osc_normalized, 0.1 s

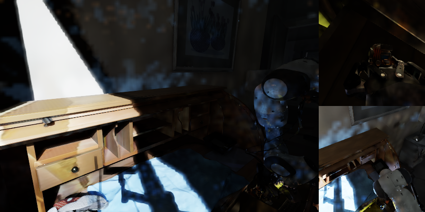R 380 -184 53, 52 -3 -86, 38 -89 26, 81. Camera 170 671 722, 75 -63 -22, -65 -76 -1

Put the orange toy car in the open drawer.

[0.001, 0.000, -0.007, 0.000, 0.000, 0.000, 0.07]
